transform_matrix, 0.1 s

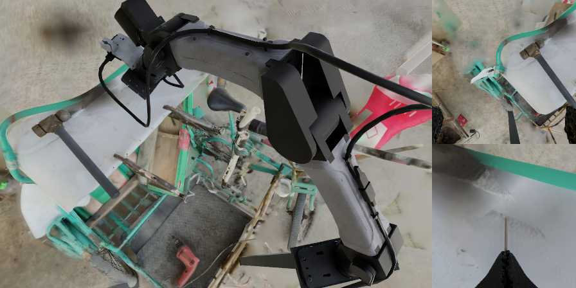R 465 71 35, 31 41 -86, 80 -61 0, 2. L 276 355 320, 48 1 -88, -2 -100 -2, 94. Camera 51 2 564, 39 -16 -90, -18 -98 9
right matrix: 0.522 0.796 0.307 0.465 0.683 -0.605 0.408 0.071 0.511 -0.003 -0.860 0.035; gripper: 0.002
left matrix: 0.878 -0.015 0.479 0.276 -0.022 -1.000 0.008 0.355 0.479 -0.018 -0.878 0.320; gripper: 0.094

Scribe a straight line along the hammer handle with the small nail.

right matrix: 0.474 0.845 0.247 0.450 0.725 -0.533 0.436 0.104 0.500 -0.028 -0.865 0.028; gripper: 0.000
left matrix: 0.877 -0.016 0.479 0.276 -0.022 -1.000 0.008 0.355 0.479 -0.018 -0.878 0.321
